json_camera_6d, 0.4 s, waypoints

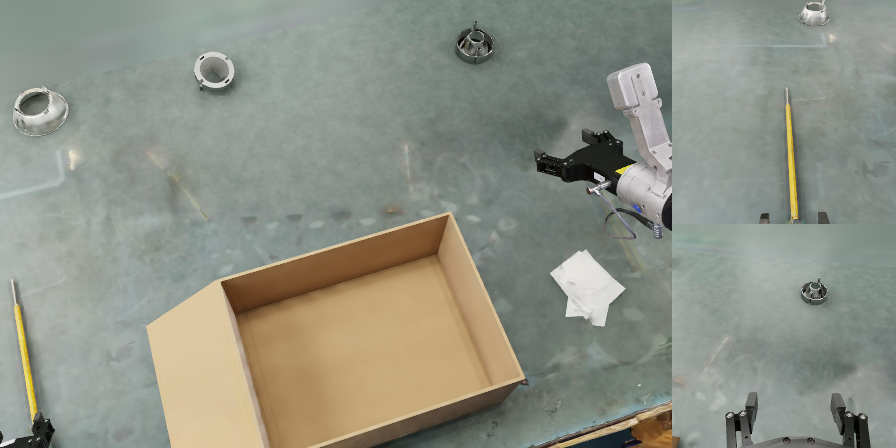R 314 -104 941, -33 -41 85, 91 -37 17, 69. L -401 261 867, -23 -30 93, 94 -31 14, 47. Camera 967, 0 -44 -90
{"right": {"position": [0.314, -0.104, 0.941], "rotation": [-0.240, -0.834, -0.496, 0.914, -0.366, 0.175], "gripper": 0.069}, "left": {"position": [-0.401, 0.261, 0.867], "rotation": [-0.243, -0.904, -0.351, 0.942, -0.307, 0.139], "gripper": 0.047}}

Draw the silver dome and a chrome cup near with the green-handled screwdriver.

{"right": {"position": [0.314, -0.104, 0.941], "rotation": [-0.240, -0.834, -0.496, 0.914, -0.366, 0.175], "gripper": 0.069}, "left": {"position": [-0.401, 0.267, 0.870], "rotation": [-0.240, -0.909, -0.342, 0.941, -0.305, 0.150], "gripper": 0.046}}
